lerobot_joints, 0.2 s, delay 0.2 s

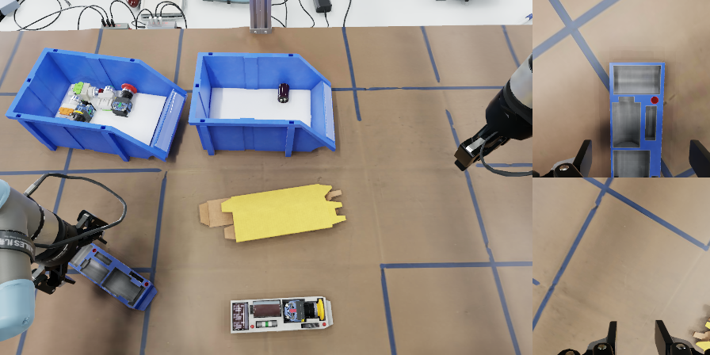R joints 75 -97 112 -105 -90 135, 449 -358 227, -1 0 -100, -50 86 1, 36. L joints -70 -74 -144 -52 89 -38, 318 346 77, 0 0 -100, 85 -53 0, 85. Camera 152 2 771, 44 -1 -90, -2 -100 0
{"right_j1.pos": 74.7, "right_j2.pos": -97.1, "right_j3.pos": 111.8, "right_j4.pos": -105.0, "right_j5.pos": -90.1, "right_j6.pos": 134.6, "right_grip.pos": 41, "left_j1.pos": -69.5, "left_j2.pos": -73.5, "left_j3.pos": -144.4, "left_j4.pos": -52.0, "left_j5.pos": 89.2, "left_j6.pos": -37.8, "left_grip.pos": 97}

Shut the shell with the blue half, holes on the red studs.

{"right_j1.pos": 74.7, "right_j2.pos": -97.1, "right_j3.pos": 111.8, "right_j4.pos": -105.0, "right_j5.pos": -90.1, "right_j6.pos": 134.6, "right_grip.pos": 41, "left_j1.pos": -69.6, "left_j2.pos": -79.0, "left_j3.pos": -147.5, "left_j4.pos": -43.3, "left_j5.pos": 89.3, "left_j6.pos": -37.9, "left_grip.pos": 98}
